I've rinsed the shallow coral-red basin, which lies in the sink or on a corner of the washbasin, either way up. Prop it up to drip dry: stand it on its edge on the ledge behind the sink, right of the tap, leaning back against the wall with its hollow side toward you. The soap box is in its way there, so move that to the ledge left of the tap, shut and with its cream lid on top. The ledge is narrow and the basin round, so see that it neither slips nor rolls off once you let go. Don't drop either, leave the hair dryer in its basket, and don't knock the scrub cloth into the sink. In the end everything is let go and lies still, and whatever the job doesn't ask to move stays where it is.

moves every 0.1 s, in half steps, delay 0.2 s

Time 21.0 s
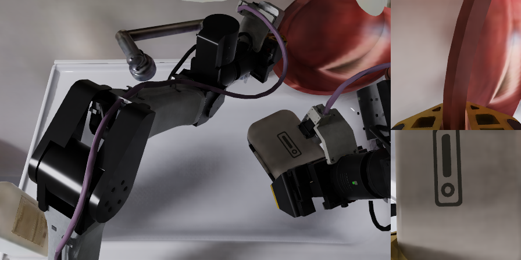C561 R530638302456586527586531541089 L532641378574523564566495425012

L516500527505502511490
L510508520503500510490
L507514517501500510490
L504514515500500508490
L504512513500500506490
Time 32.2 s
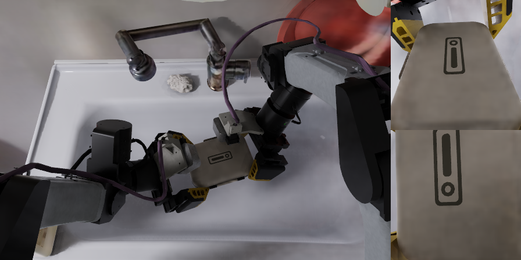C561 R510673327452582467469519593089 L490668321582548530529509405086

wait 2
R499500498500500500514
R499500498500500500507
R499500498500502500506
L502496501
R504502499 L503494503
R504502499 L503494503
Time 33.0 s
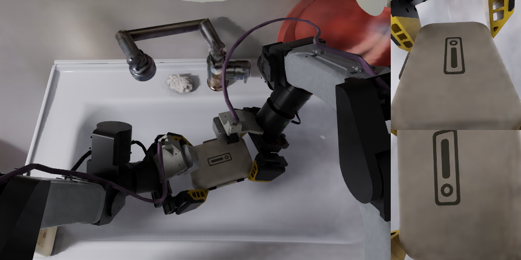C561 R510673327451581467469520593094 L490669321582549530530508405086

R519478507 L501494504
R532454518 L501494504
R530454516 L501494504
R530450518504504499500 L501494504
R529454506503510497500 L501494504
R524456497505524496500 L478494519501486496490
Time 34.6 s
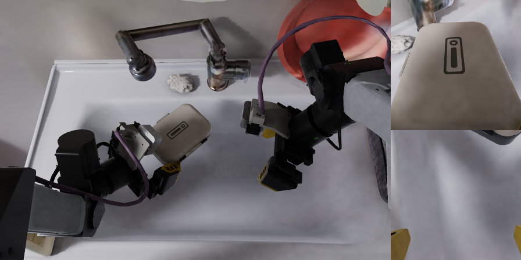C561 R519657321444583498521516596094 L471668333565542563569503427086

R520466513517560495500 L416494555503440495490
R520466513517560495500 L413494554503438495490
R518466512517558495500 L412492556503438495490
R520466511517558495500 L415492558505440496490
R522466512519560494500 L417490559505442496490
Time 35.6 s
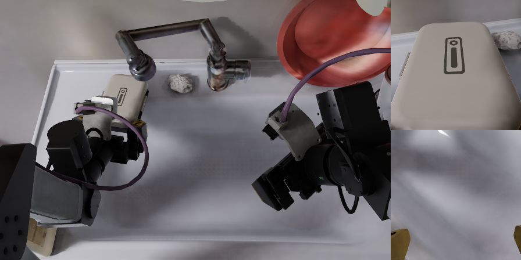C561 R525647313461584539577507563094 L447667351517542589598499482086

R532464510520562498500 L484504575506482500490
R530472512516550498500 L487502556506486500490
R530474510516550498500 L487510543502490501490
R527474509516548498500 L491516536500492500490
R525470507518544497500 L494518537500494500490
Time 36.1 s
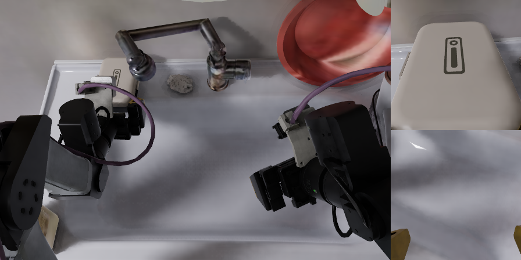C561 R527642310476582552592503538094 L445668364508540591600499492086

R527466507520546498500 L493520527502494499490
R529466508518546497500 L492520517502494501490
R527466509520544498500 L493520510502494501490
R525464514520538498500 L493508512504494501490
R520462519521528500500 L492502515509494502490
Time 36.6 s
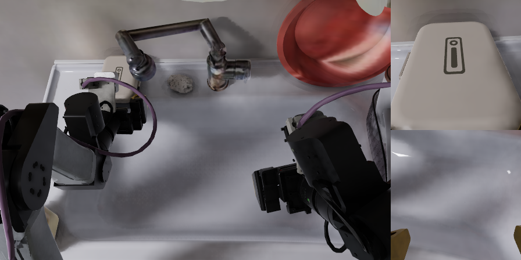C561 R529641307489581557598500518094 L445673368507543590600498493086

R515462523519520501500 L493508512509494502490
R509462524519514501500 L493512510507494502490
R505462526519510501500 L493510510506494500490
R503460526521508500500 L493508510504494501490
R501460527521508500500 L493508510504494501490
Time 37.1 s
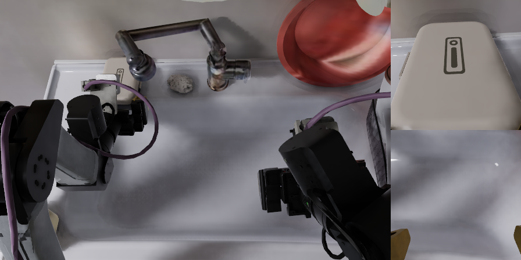C561 R532641306497581558600499507094 L445674368507542591600498493086

R501464525520506503500 L493508510504494501490
R500472521515504502500 L493508510504494501490
R498482513509502502500 L493508510502494501490
R498492507 L493508510502494501490
L491508511502494501490
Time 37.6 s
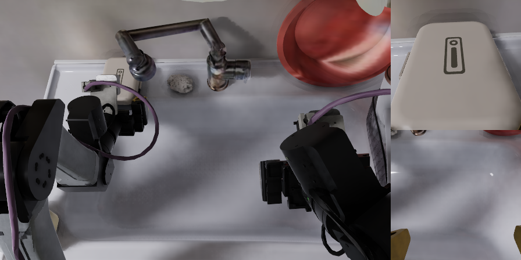C561 R532637309499576565600498504094 L445674368507541591600499493086

R498504501 L491508511502494501490
R499506498 L491508511502494501490
R499506498 L491508511502494501490
R499506498 L493508510502494501490
R499506498 L493508510502494501490
R499506498 L491508511502494501490
R499504498 L491508511502494501490
R499504498 L491508511502494501490
R499504498 L493508510502494501490
L491508511502494501514
L491508511502494501509
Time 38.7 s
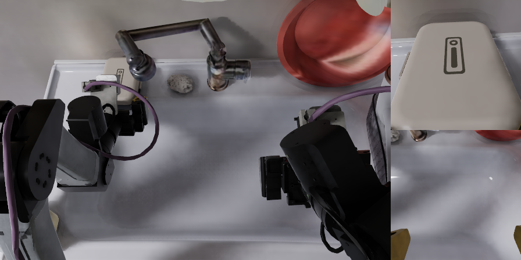C561 R532636310499575566600498503094 L445674368507541591600499493086

L491508511502494501508
L491508505
L491504505502494501500
L492498502
L494490487
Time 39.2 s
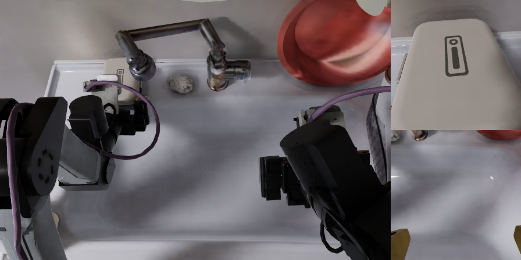C561 R532636310499575566600499504094 L445675369506541591600499494093

L499484473
L499474452
L502466441
L503460445
L503466453
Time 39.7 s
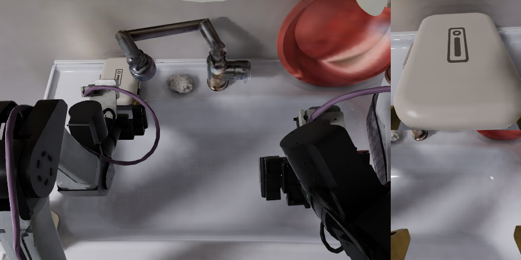C561 R532636310499575566600499504094 L444675365503541591600500497093

L504478457
L504486462
L503488466
L503490468
L503492468
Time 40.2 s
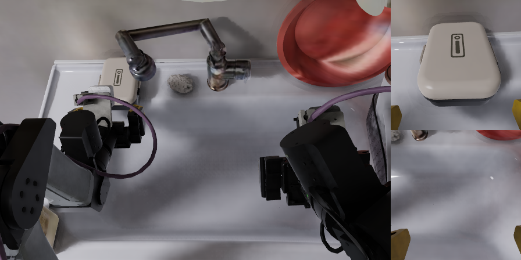C561 R532636310499575566600499504094 L444669359503539592600500497093

L503492468
L503494468
L504498472
L504504476496504499500
L503506480493502498500
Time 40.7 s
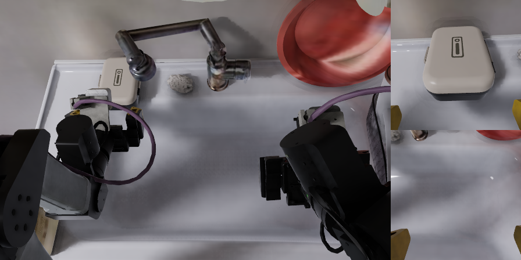C561 R532636310499575566600499504094 L444667356503537593600500497093

L503508482493502498500
L503506482494504500500
L503506482494504500500
L504506484496504499500
L503508489
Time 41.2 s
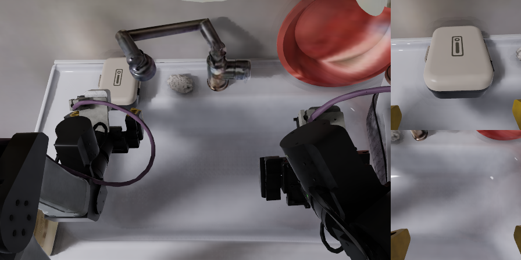C561 R532636309499576566600499504094 L444666355503538592600499497093

L505508495
L503504497
hold
hold
hold
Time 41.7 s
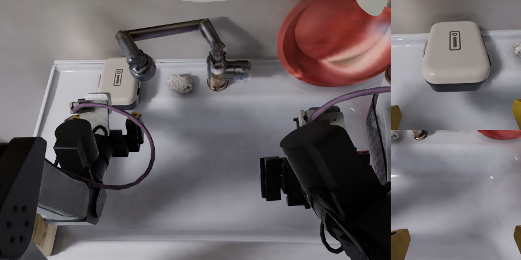C561 R532636309499576565600498504094 L444667353504540592600499496093

hold
hold
hold
hold
hold
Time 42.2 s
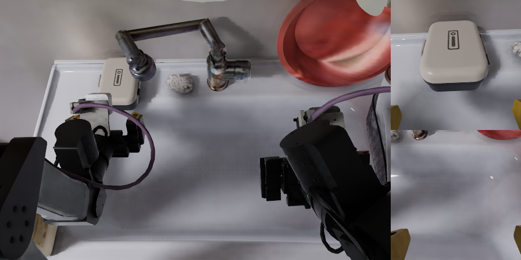C561 R532636309499576565600498504094 L444667353505540592600499495093

hold
hold
hold
hold
hold
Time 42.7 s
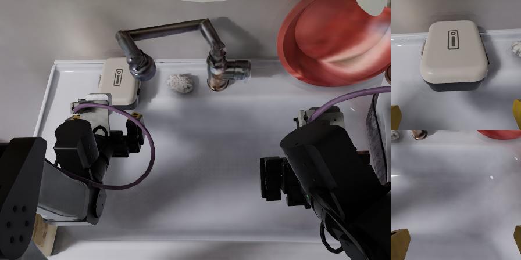C561 R532636309499576565600498504094 L444667353505540592600499495093

hold
hold
hold
hold
hold
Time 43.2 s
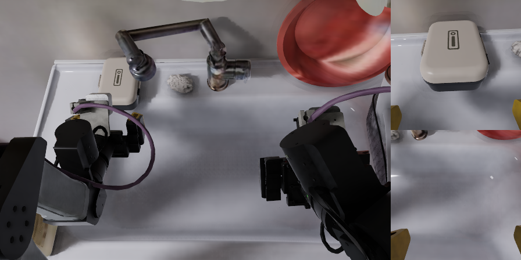C561 R532636309499576565600498504094 L444667353505540592600499495093

done
